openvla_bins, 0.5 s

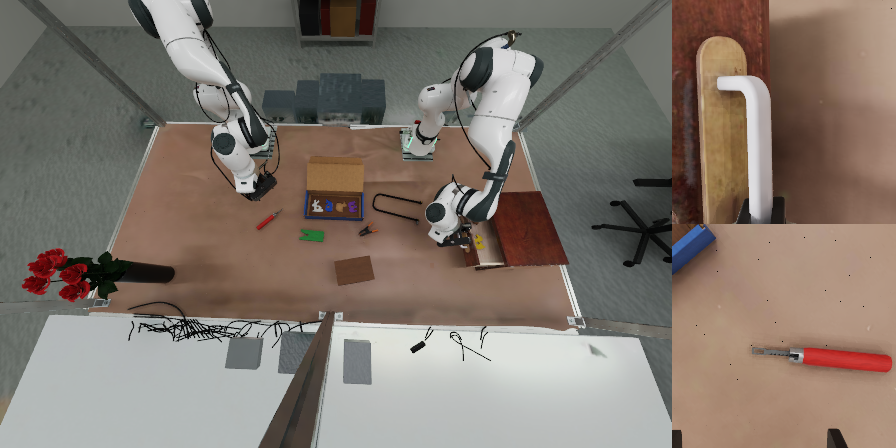R -337 -146 938, 2 30 95, -67 71 -21, 81. L 584 39 941, 67 25 70, -75 21 63, 13. Camera 1063, -1 -31 -95

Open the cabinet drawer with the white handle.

128 128 128 128 128 128 231 103 129 128 128 128 128 1
